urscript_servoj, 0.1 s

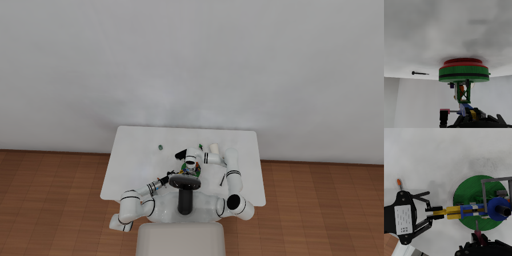R joints 76 104 -140 -83 70 85 56, 262 -24 135, 0 0 -100, 53 -85 0, 10. L joints 14 -115 105 63 -119 -61 308, 269 64 120, 52 -82 -24, 84 54 -2, 10. Camera -149 -22 1473, 50 0 -86, 1 -100 1
servoj([1.3264, 1.8197, -2.4359, -1.4496, 1.2260, 1.4879, 0.9773]) # right
rq_move(214) # right
servoj([0.2419, -1.9986, 1.8245, 1.1048, -2.0722, -1.0720, 5.3758]) # left
rq_move(215) # left

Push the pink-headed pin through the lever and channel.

servoj([1.3292, 1.8272, -2.4389, -1.4320, 1.2245, 1.4765, 0.9536]) # right
rq_move(255) # right
rq_move(255) # left
